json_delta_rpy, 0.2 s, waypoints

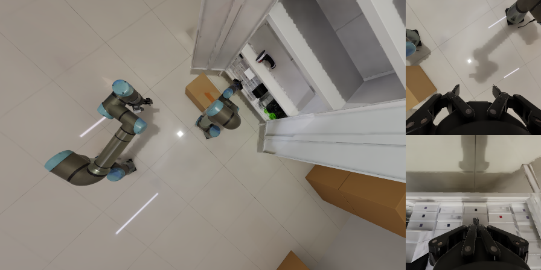R 358 -905 253, 30 -84 -46, 94 34 0, 0. L 405 7 398, 0 0 -100, 24 97 0, 88. Camera 100 -156 1301, -8 -17 -98, -38 -90 19

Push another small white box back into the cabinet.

{"right": {"position": {"x": 5.5, "y": -15.2, "z": 1.4}, "rotation": {"roll": 1.4, "pitch": 0.5, "yaw": -0.3}}, "left": {"position": {"x": 0.1, "y": 0.1, "z": 0.5}, "rotation": {"roll": 0.0, "pitch": -0.1, "yaw": -0.3}}}
